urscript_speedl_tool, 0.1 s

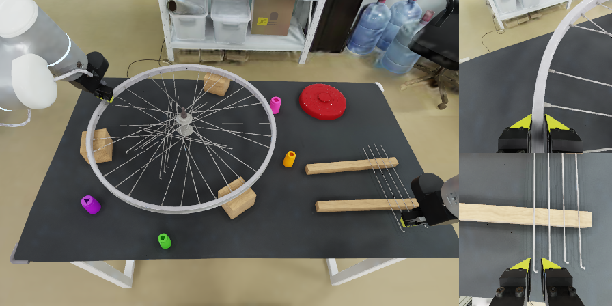R 499 666 240, 1 99 11, 99 -2 11, 12. L -380 639 642, 13 94 32, 93 0 -38, 14. Camera 722, 3 83 56, 100 -4 0

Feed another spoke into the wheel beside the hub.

speedl(in_tool([-0.007, 0.004, 0.036, 0.00, 0.00, 0.00]), a=5) # right
rq_move(222) # right
speedl(in_tool([0.000, 0.000, 0.000, 0.00, 0.00, 0.00]), a=5) # left
rq_move(255) # left
